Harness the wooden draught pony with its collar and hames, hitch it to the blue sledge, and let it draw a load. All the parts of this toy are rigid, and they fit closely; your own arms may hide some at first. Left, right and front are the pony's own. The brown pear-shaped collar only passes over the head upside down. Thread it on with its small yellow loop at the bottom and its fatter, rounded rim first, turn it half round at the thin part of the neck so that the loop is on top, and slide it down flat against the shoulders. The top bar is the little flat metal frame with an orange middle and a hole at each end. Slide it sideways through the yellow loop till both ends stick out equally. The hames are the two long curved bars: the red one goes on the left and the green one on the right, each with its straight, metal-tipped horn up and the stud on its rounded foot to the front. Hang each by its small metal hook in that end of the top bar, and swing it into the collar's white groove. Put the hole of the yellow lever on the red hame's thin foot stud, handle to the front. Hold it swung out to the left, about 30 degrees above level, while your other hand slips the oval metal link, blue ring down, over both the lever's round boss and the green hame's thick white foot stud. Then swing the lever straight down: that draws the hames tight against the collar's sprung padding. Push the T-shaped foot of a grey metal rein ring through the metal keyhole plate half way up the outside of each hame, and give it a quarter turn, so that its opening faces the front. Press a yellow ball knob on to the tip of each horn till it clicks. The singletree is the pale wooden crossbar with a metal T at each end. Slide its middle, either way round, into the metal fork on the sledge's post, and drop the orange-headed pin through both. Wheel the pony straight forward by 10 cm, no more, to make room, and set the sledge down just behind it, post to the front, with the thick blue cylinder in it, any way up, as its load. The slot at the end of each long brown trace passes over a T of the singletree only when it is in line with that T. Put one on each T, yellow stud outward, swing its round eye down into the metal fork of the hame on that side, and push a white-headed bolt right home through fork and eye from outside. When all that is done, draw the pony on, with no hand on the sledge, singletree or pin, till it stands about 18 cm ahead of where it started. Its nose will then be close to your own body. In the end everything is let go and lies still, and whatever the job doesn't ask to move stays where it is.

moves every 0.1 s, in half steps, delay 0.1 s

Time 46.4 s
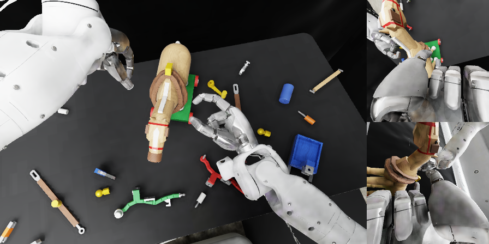C571 R507629303405478520485479403038e602625214 L465621318506595469481531593024e432549234

L406556447494482515500e462490470
L408550446494480515500
L410552440495480513500
L411550436495480513500
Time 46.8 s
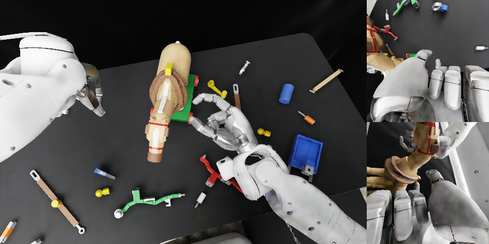C571 R507629303405478520485479403038e602625214 L445634306500594465465532588024e423549228

L411550434494482515500e472490470
L412548430496480516500e476484471
L414540431499480514500
L414540425499480514500
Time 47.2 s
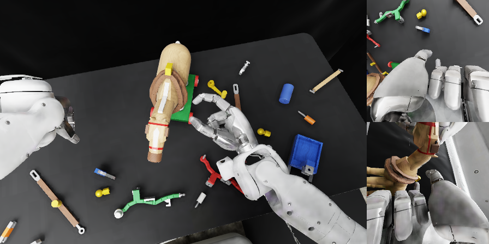C571 R507629303405478520485479403038e602625214 L426645292495592461449531581024e417548221

L416540423498480516500
L419538420498478516500e494476484
L422534418498478516500e510460502
L425528421499480518500
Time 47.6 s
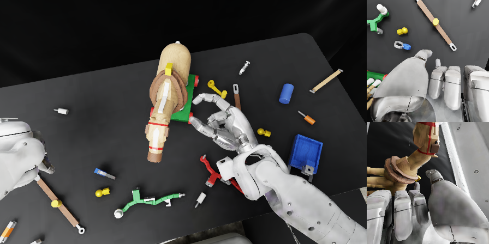C571 R507629303405478520485479403038e602625214 L408654274490590458434525570024e413546215

L426530417499480518500
L427528414501480519500
L430528410503480521500
L436528410502480523500e533500541
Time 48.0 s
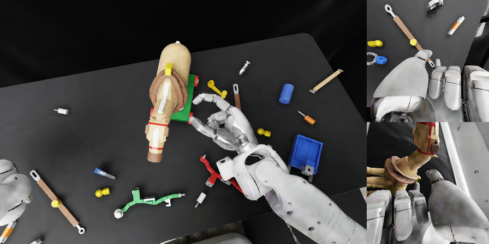C571 R507629303405478520485479403038e602625214 L392661255484589457421515559024e415542217

L441530409502482523500
L453528424503486521500
L465524435504488517500e525532533
L483512469502496509500
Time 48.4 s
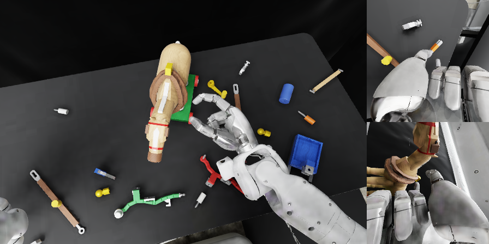C571 R507629303405478520485479403038e602625214 L380667237476587457412499548024e420545224

L497504495
hold
hold
hold
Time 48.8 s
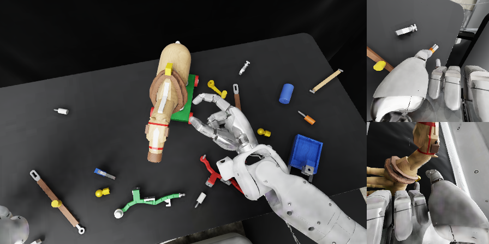C571 R507629303405478520485479403038e602625214 L378668235474586457412497547024e422548226

L499518498
L498536493502500500500
L498536491502498500494
L498528493500498500494e524530527
L499520496e533524531
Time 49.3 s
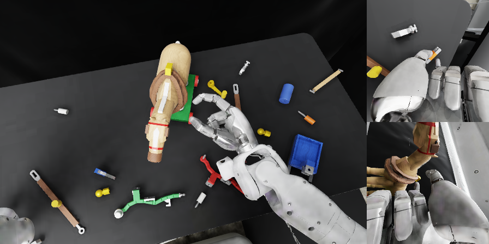C571 R507629303405478520485479403038e602625214 L378674233474587457411497546019e422553227

L500514500
L499508498
L500504500e522510518
L500502500500500500484e524508518
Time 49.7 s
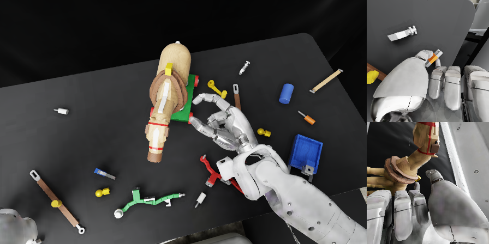C571 R507629303405478520485479403038e602625214 L378677233474587457411497546018e426556231

L501502502500502500484
hold
hold
hold
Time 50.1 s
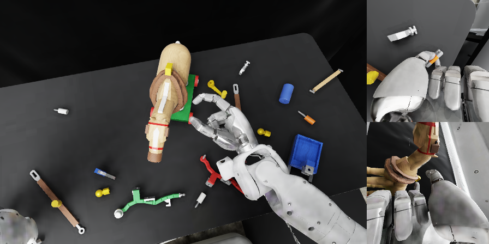C571 R507629303405478520485479403038e602625214 L378677233474587457412497547007e428557233

L500482500
L500466500
L500450502
L500438502e537450518
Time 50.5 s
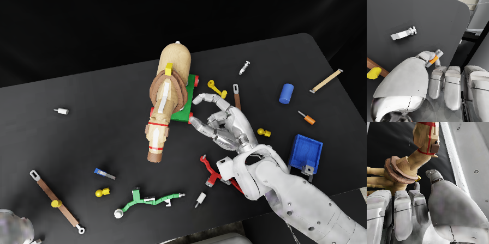C571 R507629303405478520485479403038e602625214 L378672233474587457412497547006e429553233

L499462504e534474519
L500490506
hold
hold
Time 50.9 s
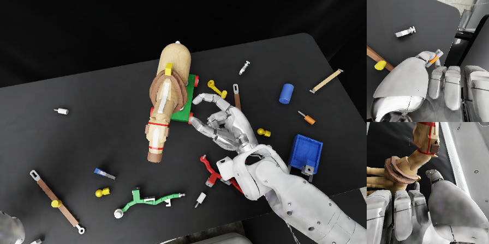C571 R507629303405478520485479403038e602625214 L378666233474587457412497547006e433546234

hold
R490470506508500494500 L529492524511488490496
R481442510514500487500 L558484548519476480496
R476420515518502484500 L577476565525470473496
R470408513521504483500 L588472570527468468496e501444480
R468406511523504481500 L592466571527468466496e502446478
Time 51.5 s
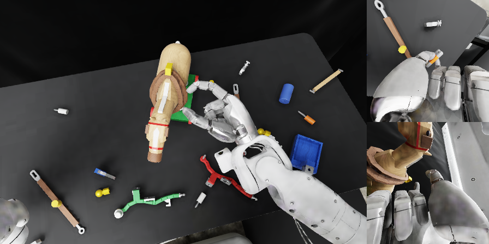C571 R503616306403485519482491402038e603623220 L391662243496595468405506530006e431538230

R467412506523504481500e503470561 L591462572527470466496
R466430504517506484500e496472555 L590460570527470466496
R467446502514504485500 L590458568528470464496
R481474501508502492500 L589454566526472463496
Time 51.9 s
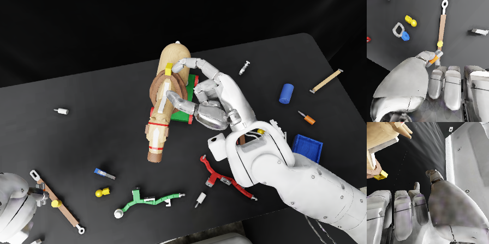C571 R496598307402496521479508403038e602618231 L410654258527596491404528510006e428529224

R496492501 L586450567524472463496e485478469
L585448565524472463496e485482471
L585446565524474463496
L583440564524474461496
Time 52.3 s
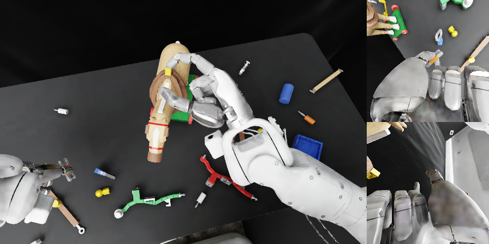C571 R495596307402497521479511403038e601617233 L428643272552584516415553498006e424524216

L581438562522474460496
L578434559522474460496
L576432558522474460496
L574428558521474458496
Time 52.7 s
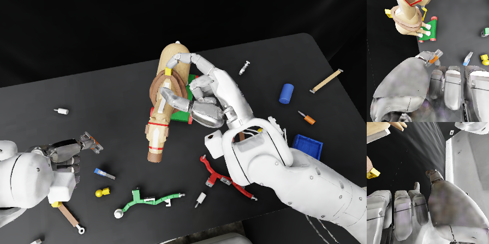C571 R495596307402497521479511403038e601617233 L446629285569560541436577495006e418526209

L573426555519476459496
L571422553519478459496
L570420551517478459496
L565420545515478458496
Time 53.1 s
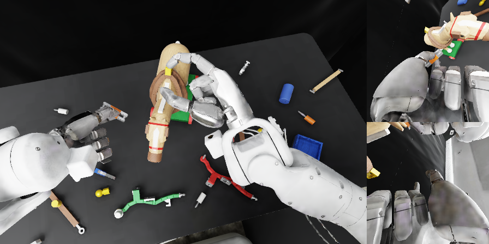C571 R495596307402497521479511403038e601617233 L462613297573529561465594498006e413530207

L565418543517478459496
L553428536513482466496
L541442527509486473496e496520507
L521470514504492484496e495516503
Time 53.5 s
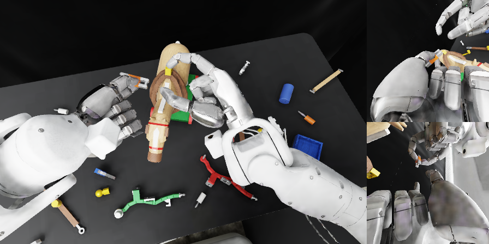C571 R495596307402497521479511403038e601617233 L474597305568502574492600505006e412533208

L504498501
hold
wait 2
R493500502500500500491
R487500503502498500491
